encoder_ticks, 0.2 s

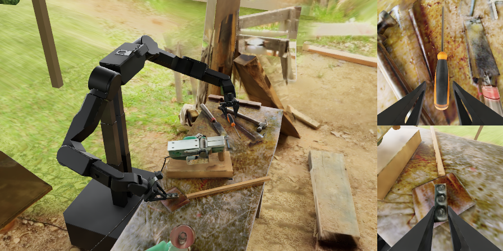R joints 12 41 -11 -86 -36 40 27, 359 -394 27, 69 38 -61, 49 -87 1, 25. L joints 37 -47 -39 61 43 -53 -41, 483 341 28, 28 -41 -87, -83 -56 -1, 53. Camera 862 -1469 1219, -28 78 -56, 94 34 0
2186,2518,1928,1065,1643,2500,2356,25,2464,1512,1599,2743,2534,1447,1576,53

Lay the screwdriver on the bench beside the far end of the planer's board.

2179,2516,1930,1070,1649,2501,2349,0,2466,1525,1596,2732,2521,1445,1584,54
